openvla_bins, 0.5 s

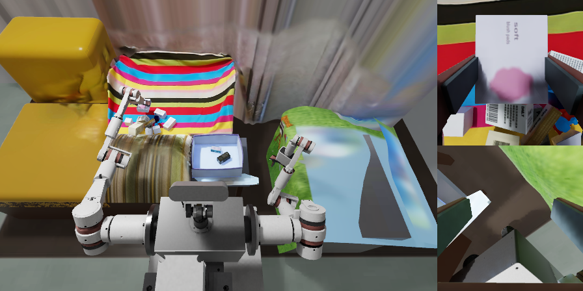R 335 139 1330, -2 53 85, 74 57 -34, 78. L -485 -261 1543, 2 6 100, 100 9 -3, 64. Camera 1284, 2 -53 -85

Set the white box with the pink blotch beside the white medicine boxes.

128 128 128 128 128 128 255 121 138 180 128 126 127 146
